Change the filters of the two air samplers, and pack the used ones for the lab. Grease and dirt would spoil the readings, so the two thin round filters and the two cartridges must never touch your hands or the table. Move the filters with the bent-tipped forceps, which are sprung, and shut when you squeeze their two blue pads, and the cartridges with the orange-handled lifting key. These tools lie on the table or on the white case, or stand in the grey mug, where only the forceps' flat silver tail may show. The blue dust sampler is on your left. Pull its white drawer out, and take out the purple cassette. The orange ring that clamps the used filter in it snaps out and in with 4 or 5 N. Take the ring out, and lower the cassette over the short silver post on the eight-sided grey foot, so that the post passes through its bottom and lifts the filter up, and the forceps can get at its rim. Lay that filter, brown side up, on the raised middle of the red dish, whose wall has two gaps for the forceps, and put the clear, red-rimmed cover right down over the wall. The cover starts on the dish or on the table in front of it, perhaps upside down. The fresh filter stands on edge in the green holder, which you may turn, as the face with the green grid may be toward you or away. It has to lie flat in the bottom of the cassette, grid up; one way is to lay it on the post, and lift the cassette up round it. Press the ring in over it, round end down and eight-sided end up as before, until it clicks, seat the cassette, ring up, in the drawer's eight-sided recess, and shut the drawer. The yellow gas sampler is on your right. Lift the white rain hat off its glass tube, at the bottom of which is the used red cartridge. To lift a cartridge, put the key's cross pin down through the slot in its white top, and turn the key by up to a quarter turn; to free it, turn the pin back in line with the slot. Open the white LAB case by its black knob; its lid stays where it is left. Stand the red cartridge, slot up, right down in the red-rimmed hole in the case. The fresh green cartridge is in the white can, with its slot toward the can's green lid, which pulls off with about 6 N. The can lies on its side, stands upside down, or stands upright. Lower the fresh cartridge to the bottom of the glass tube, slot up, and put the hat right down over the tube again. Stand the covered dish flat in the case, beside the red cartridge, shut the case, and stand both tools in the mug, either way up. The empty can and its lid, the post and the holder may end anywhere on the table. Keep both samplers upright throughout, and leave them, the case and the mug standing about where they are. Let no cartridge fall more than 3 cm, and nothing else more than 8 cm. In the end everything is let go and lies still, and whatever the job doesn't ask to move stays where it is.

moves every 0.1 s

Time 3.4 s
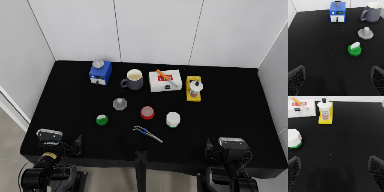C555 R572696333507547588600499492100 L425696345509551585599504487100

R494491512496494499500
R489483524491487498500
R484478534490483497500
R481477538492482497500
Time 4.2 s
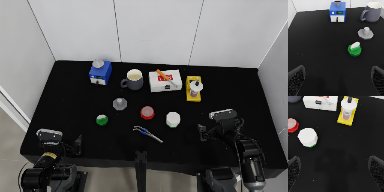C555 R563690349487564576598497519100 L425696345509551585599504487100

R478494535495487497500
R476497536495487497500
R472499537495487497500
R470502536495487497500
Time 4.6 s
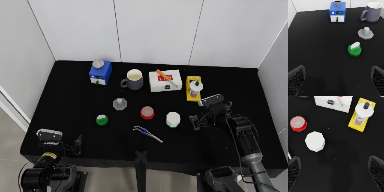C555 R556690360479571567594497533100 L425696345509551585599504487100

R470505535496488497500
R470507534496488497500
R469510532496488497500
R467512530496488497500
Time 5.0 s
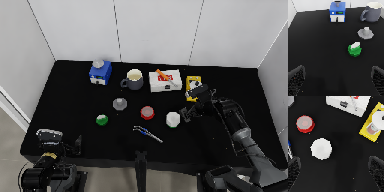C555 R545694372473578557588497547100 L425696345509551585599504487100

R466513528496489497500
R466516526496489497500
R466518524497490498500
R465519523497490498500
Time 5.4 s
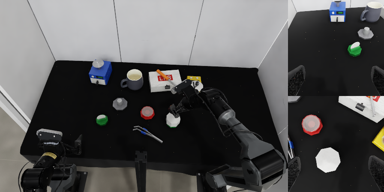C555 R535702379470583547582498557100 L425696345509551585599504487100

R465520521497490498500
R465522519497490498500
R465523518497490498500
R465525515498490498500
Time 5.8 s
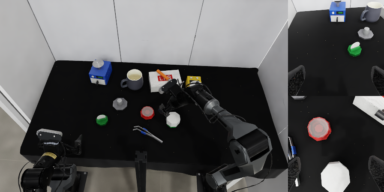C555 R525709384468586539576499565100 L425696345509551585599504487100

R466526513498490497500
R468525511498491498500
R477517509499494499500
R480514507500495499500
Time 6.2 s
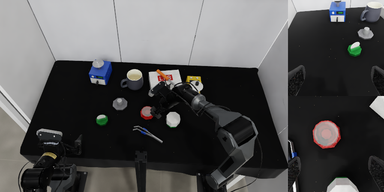C555 R515719387467589531569500572100 L425696345509551585599504487100

R482512506500495499500
R483512505500495499500
R486510505500496499500
R487508505501496500500
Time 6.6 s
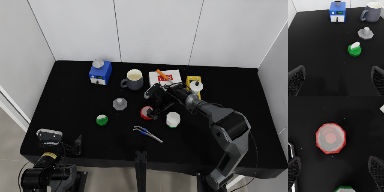C555 R511724387468590528566500575100 L425696345509551585599504487100

R489506504501497500500
R490505504501497500500
R490505504
R490505504
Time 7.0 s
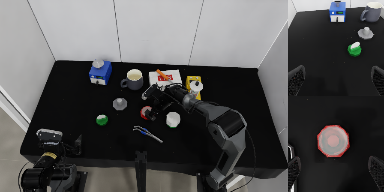C555 R509726388468591527564500576100 L425696345509551585599504487100

R490504504501497500500
R492502504
R495500504
R496499502
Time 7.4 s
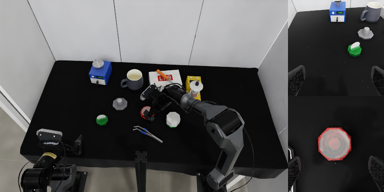C555 R508727388468591526563500577100 L425696345509551585599504487100

R497499502
R497499502
R497499502
R497499502
R498499502
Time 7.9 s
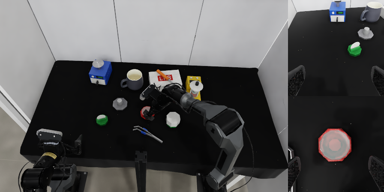C555 R507727388467591526563500578100 L425696345509551585599504487100

R498499501
hold
hold
hold
hold
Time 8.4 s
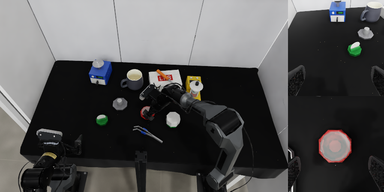C555 R507727389467590527562500578100 L425696345509551585599504487100

R495513505500500501475
R489526510501499501475
R489525509501499501488
R491522507
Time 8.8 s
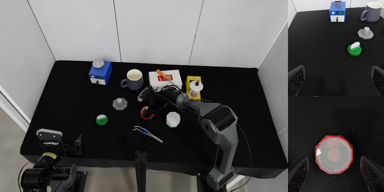C555 R504734391466590527562500578075 L425696345509551585599504487100

R493519505
R495515503
R496511502
R498505501
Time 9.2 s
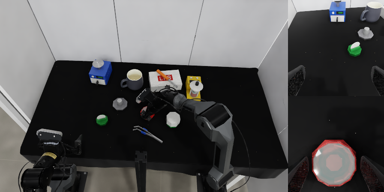C555 R502739393466590527562500578075 L425696345509551585599504487100

R499502500
hold
hold
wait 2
R500500500500499500478
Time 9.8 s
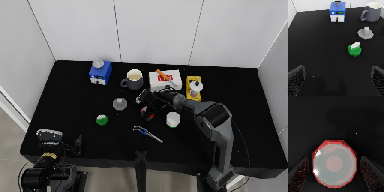C555 R502739393466590527562500579070 L425696345509551585599504487100

R500500500500499500478
R500500500500500500489
R501500500500500500492
R501500500500500500492
R501500500500500500492
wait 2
R501495500
R501489500
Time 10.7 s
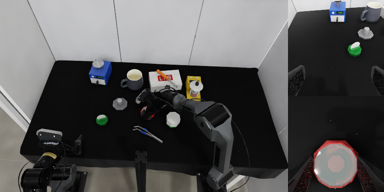C555 R502739393465590527561500579061 L425696345509551585599504487100

R501485499
R502481499
R502470499
R502462499
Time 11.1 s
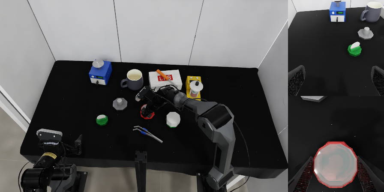C555 R501733393465590527561500579061 L425696345509551585599504487100

R495467486500496499490
R488478472500492499490
R485488466499490498490
R483495462499488498490
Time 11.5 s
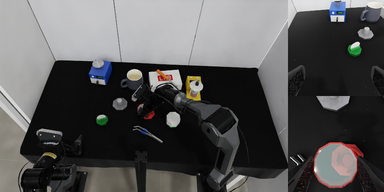C555 R497725387462589525556500583061 L425696345509551585599504487100

R483498460499487498490
R485499462499488498490
R484502462500488499490
R484505461500487499490
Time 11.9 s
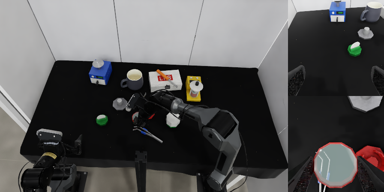C555 R490726374461590519542500591061 L425696345509551585599504487100

R484506464500488499490
R483508465500488500490
R481510466500488501490
R483512468500489501490
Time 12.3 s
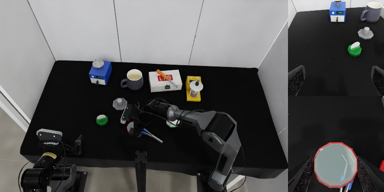C555 R485728364459590513531500595061 L425696345509551585599504487100

R484514470500489500490
R486516472500490499490
R488516475500492499490
R490515479500493499490
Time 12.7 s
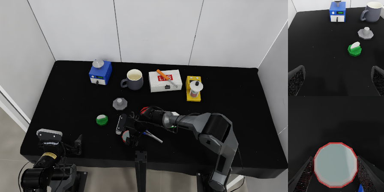C555 R480732355457590509520500598061 L425696345509551585599504487100

R493511485500495500490
R497512491
R500513495
R501511497
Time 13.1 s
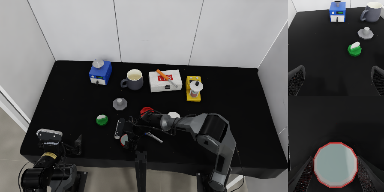C555 R478736352456590508516499599061 L425696345509551585599504487100

R501510498
R501510498
R502511498
R502509498
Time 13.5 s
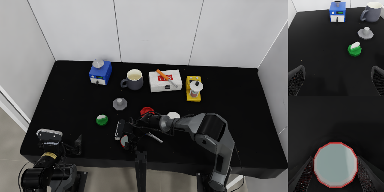C555 R477738352456590508516499599061 L425696345509551585599504487100

R502509498
R502509498
R502507499
R502505498
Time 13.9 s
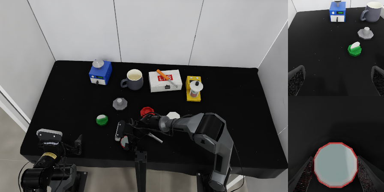C555 R477740352456590507516499599061 L425696345509551585599504487100

R502504498
R502504499
R502503498
R503503498
R502503499499500499514
R501502499500500499514
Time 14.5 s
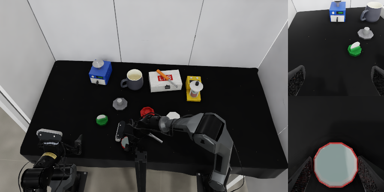C555 R478741351457590507515500599069 L425696345509551585599504487100

R501501500500500499509
R501500500
hold
hold
hold
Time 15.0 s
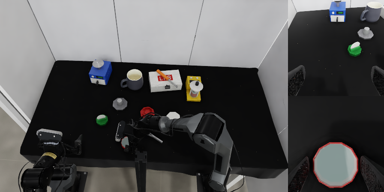C555 R478741352457590507516500599074 L425696345509551585599504487100

hold
hold
hold
R505490499 L501502511492501500492
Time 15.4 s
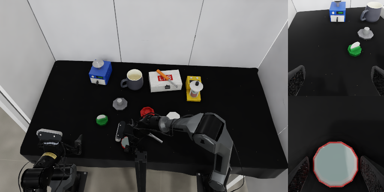C555 R478741351458590507516500599074 L425697345509552585599504487098

R509479499 L503504522484503500492
R513471499 L504504534480504500487
R514467501 L505501541480504500491
R510475502 L504498532487503500500
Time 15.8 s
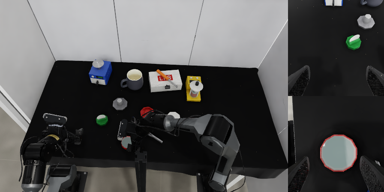C555 R481734350458591506514500599074 L426700353512569571598501483085

R506485503 L503499533490502501491
R503492503 L504501537491502501491
R501494504 L505502544489502501500
R501494504 L504500533493501500500
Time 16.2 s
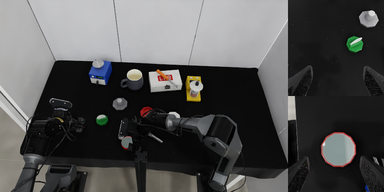C555 R482732350458591506514500599074 L427702365512580559598499480076

R501495504 L504501533495501500491
R501495504 L505504537496501500491
R500496503 L505505544495501501500
R500497502 L505502533497501501500
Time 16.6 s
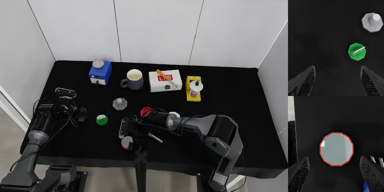C555 R483731350458590506515500599074 L428704376512585552598499480068

R500498501 L505503533498501501491
L505507537498501500491
L505507544498501500500
L504505533
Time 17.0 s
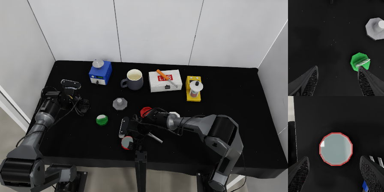C555 R483731351457590507515500599074 L429708387511587547598499479059

L505507533499500500492
L505508537500500500492
L506511544
L505507533
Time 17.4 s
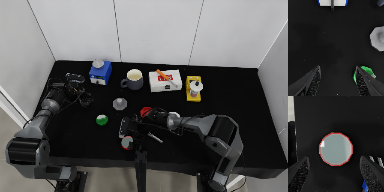C555 R483731351457590507515500599074 L431712398511588545598499479052

L506508533501501500500
L506510536
L507513542
L506509532
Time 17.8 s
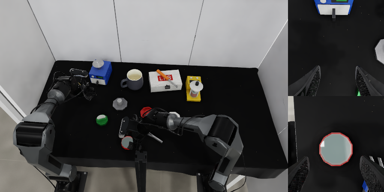C555 R483731351457590507515500599074 L432716408510589545598499480052

L506510532502501501500
L506512536503501501500
L507513540503501501500
L505510531
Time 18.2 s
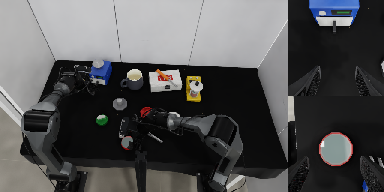C555 R483731351457590507515500599074 L433721417510589545598500479052

L505508527503500500500
L505507524503500500500
L505507524503500500500
L505506521503500500500
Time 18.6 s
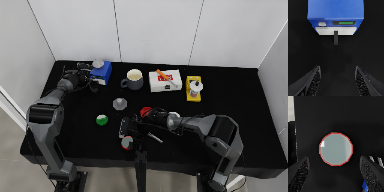C555 R483731351457590507515500599074 L434725425509588546598501479052

L504504518
L504502515
L504501513
L504501513
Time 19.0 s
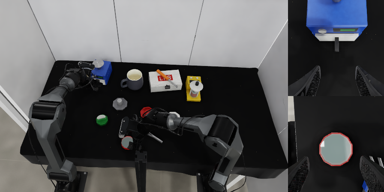C555 R483731351457590507515500599074 L434726429509588547598501479052

L504502513
L504502513503500500500
L504501510
L504499507
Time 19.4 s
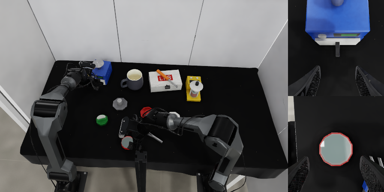C555 R483731351457590507515500599074 L434728431509588547598501479052

L503498505
L503498504
L503498504
L503498504
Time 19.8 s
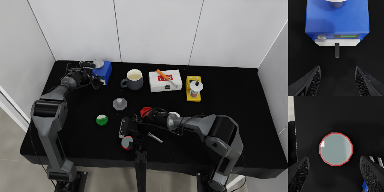C555 R483731351457590507515500599074 L435728431509587548598502479052

L503498504
L501499503
hold
hold
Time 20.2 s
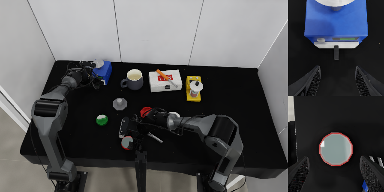C555 R483731351457590507515500599074 L435727432509587549598502479052

hold
hold
L500510510500500499471
L500521521501500499471
L500520519501500500485
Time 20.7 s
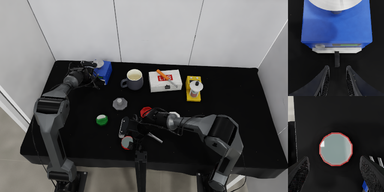C555 R483731351457590507515500599074 L436731436509587549598502478024

L501518514
L502515511
L501511509
L501509506
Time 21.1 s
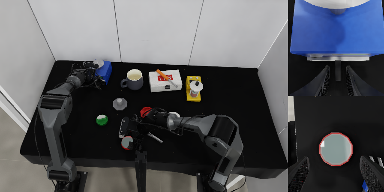C555 R483731351457590507515500599074 L436736440509586549598502479024

L501504503
hold
hold
hold
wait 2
